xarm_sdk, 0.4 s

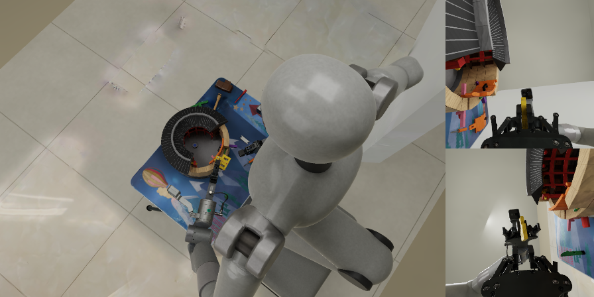R 196 -50 191, 48 87 -6, 1 -7 -100, 16. L 243 35 183, 44 -90 1, -6 -2 100, 7. Camera 14 285 1431, 19 -23 -95, -78 -63 0
right.set_servo_cartesian([196.0, -50.3, 191.5, -93.3, -2.2, -28.8])
right.set_gripper_position(194)
left.set_servo_cartesian([242.7, 34.7, 182.8, 89.2, -3.6, 26.0])
left.set_gripper_position(87)

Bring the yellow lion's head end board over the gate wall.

right.set_servo_cartesian([195.8, -50.2, 191.4, -93.4, -2.1, -28.8])
right.set_gripper_position(191)
left.set_servo_cartesian([236.3, 5.1, 189.0, 86.7, 2.1, 31.4])
left.set_gripper_position(0)
